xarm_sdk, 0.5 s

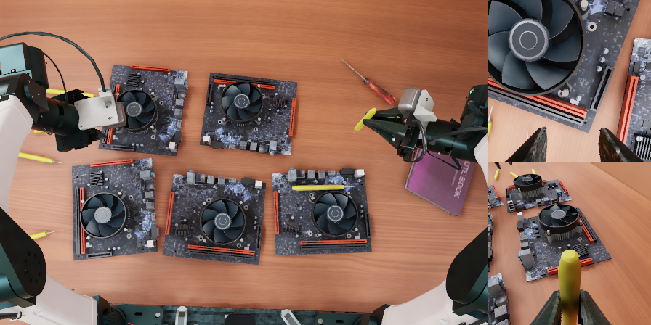R 393 -231 154, 35 87 -35, 92 -38 -3, 10. L 376 294 93, 15 -27 -95, -96 -26 -8, 33. Camera 148 1 863, 21 0 -98, 4 -100 1
right.set_servo_cartesian([392.8, -230.7, 154.2, -175.1, -69.5, 62.9])
right.set_gripper_position(93)
left.set_servo_cartesian([376.4, 293.7, 93.2, -175.4, -17.4, -76.5])
left.set_gripper_position(308)

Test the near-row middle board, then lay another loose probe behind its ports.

right.set_servo_cartesian([392.7, -230.6, 154.2, -175.1, -69.6, 63.0])
right.set_gripper_position(0)
left.set_servo_cartesian([392.6, 370.3, 100.9, -172.8, -17.2, -76.1])
left.set_gripper_position(318)
